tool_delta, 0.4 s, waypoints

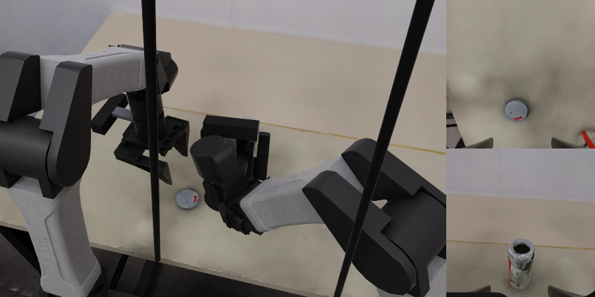R 36 625 500, 20 25 95, 98 -5 -19, 74. L -93 633 470, 0 100 -1, 34 1 94, 74. Camera 738, 0 78 63, 100 0 0

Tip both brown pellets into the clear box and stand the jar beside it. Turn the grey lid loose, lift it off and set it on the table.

R494508497498499497499 L500500500
